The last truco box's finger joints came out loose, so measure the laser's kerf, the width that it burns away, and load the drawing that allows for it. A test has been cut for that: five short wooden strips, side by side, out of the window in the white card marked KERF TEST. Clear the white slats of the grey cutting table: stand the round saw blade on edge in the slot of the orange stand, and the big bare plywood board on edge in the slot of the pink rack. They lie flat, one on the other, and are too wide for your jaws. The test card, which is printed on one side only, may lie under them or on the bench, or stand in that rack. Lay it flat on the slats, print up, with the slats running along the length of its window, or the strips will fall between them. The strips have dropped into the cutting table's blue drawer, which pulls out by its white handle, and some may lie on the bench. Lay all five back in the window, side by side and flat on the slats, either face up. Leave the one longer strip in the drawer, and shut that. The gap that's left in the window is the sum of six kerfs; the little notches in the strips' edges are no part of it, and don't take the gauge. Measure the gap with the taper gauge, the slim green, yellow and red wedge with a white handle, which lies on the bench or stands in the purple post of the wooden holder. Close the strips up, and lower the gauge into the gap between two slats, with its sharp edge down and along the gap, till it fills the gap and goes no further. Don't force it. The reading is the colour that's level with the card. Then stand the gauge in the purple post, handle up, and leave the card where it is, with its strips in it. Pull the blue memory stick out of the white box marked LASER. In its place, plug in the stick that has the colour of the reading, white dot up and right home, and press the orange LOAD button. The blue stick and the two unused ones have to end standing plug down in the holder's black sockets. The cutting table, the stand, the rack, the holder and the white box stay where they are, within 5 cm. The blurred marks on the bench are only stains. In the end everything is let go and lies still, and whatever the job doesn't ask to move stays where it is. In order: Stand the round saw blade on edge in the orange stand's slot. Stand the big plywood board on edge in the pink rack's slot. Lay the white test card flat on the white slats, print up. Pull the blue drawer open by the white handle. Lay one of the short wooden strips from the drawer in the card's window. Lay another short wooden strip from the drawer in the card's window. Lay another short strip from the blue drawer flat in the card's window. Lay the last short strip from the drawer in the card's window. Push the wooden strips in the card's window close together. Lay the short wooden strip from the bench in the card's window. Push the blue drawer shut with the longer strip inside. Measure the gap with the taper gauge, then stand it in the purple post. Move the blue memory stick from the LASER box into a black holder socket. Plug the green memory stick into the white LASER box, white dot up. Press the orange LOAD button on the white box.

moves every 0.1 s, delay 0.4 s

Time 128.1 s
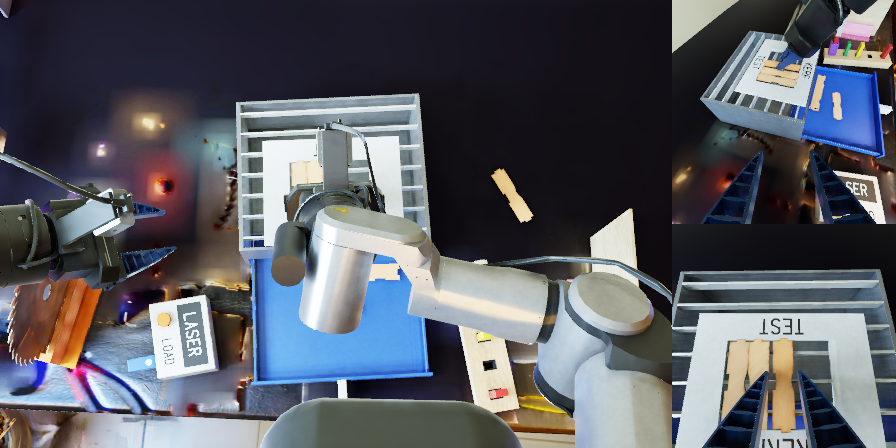C575 R501759333496582557600499507027e564694273 L449740312575560526533500406045e383674234

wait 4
R500491497500496500500
R500482493500492500500
R500486488501487501509
R500495483501482501509
R501502478499480500506
R502503478499481499500
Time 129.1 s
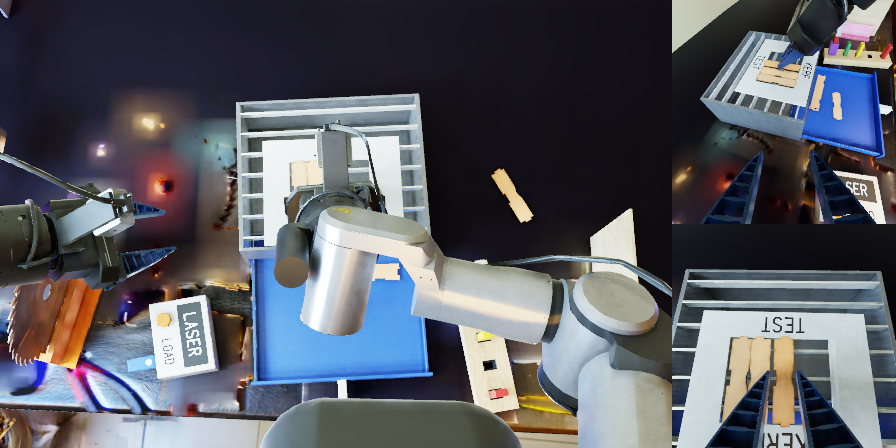C575 R500757332494582557599499511025e566693273 L449740312575560526533500406045e383674234

R501502479500481500500
R501502478499480500500
R502502478499481500500
R502501479500481500500
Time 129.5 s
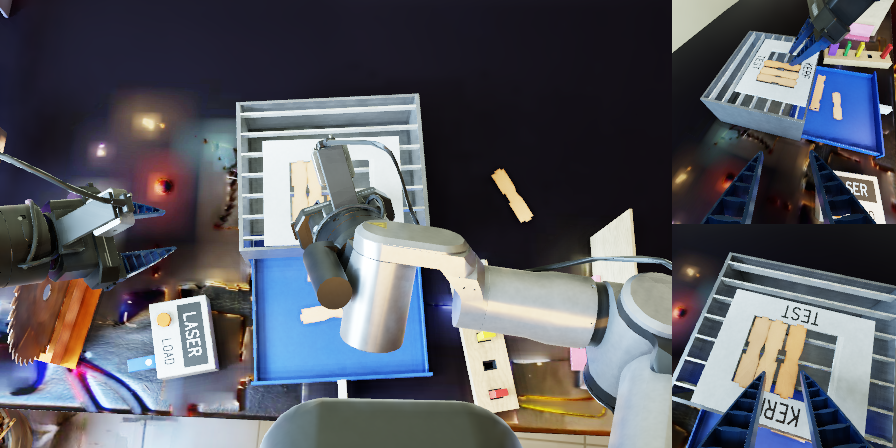C575 R500754325479582554593500536034e577690272 L449740312575560526533500406045e383674234

R502502478500480500500
R502503479500481499500
R502507480500481499500
R501510480500480500500
